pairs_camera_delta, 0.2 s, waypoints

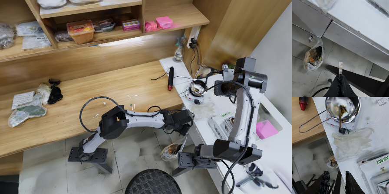R 355 -30 742, -2 10 100, 100 8 1, 20. L 231 185 875, 56 33 76, 64 41 -65, 2. Camera 917, 3 -55 -84

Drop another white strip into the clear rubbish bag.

R: position x=+0 y=+0 z=+0 rotation rx=+0.1 ry=+0.1 rz=+0.0 grip=-1 | L: position x=+15 y=-3 z=+12 rotation rx=+0.5 ry=+1.5 rz=-2.3 grip=-2
